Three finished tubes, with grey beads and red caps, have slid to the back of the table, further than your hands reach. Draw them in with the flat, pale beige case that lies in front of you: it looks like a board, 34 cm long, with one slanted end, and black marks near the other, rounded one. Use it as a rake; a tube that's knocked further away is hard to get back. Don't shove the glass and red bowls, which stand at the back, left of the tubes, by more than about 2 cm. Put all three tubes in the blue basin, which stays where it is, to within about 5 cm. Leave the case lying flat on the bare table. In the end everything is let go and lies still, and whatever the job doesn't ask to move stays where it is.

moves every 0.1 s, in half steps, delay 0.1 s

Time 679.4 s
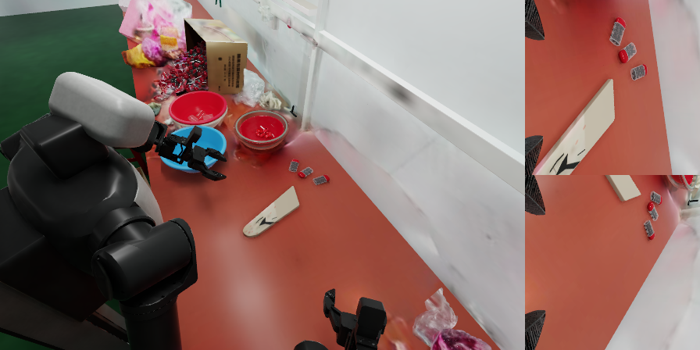C548 R563694317526553581596498471093e462668257 L465700438583556506507500400091e330647421

R500548597506510500500e491512518
R492550601506510500500e489512519
R484552605506512502500e488512521
R477552606505512504500e488512521
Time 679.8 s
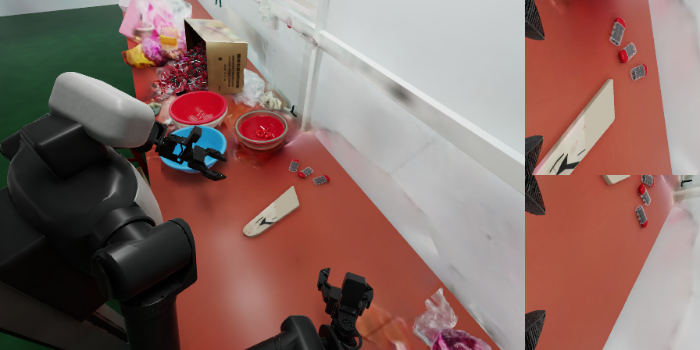C548 R564704335534550580592498462093e460670261 L465700438583556506507500400091e330647421

R466552607504512506500e488512521
R457552604504514506500e484512522
R449552603502514505500e482512521
R439552600502512507500e484510522
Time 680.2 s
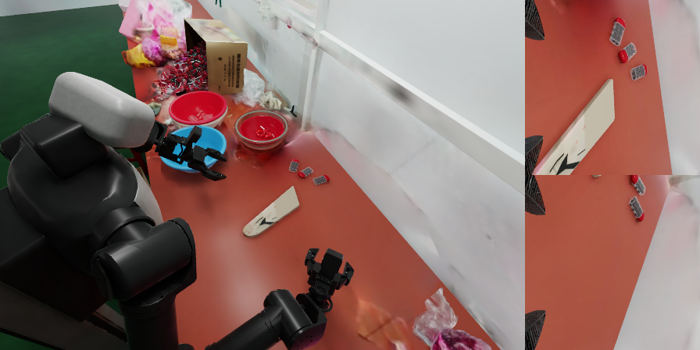C548 R559714355542549576587501451093e457672265 L465700438583556506507500400091e330647421

R430548596502512507500e484510522
R424546590499512508500e481510523
R413542584497512509500e481510523
R411536577497512508500e482508521
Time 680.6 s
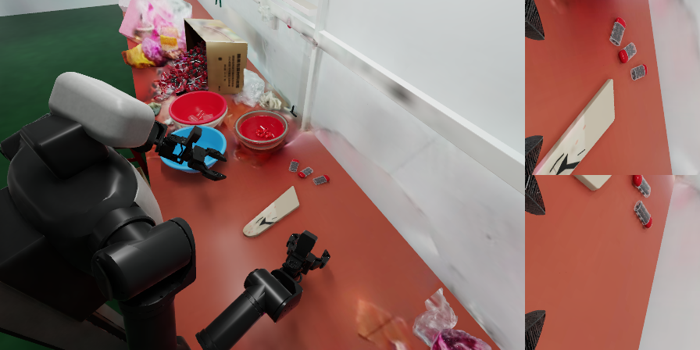C548 R547725372549551571581505441093e453674269 L465700438583556506507500400091e330647421

R405532570495510507500e481506519
R401530563495508507500e481506519
R401522558494508506500e483506519
R402518548494508506500e483504517
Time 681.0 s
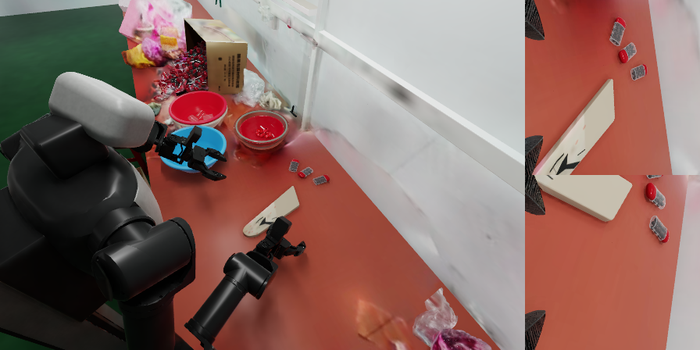C548 R529732384553557563575505434093e449676273 L465700438583556506507500400091e330647421

R402512542494506506500e483504517
R406510532494506506500e482504515
R412506528494504506500e485502514
R417504524492502504500e487502512
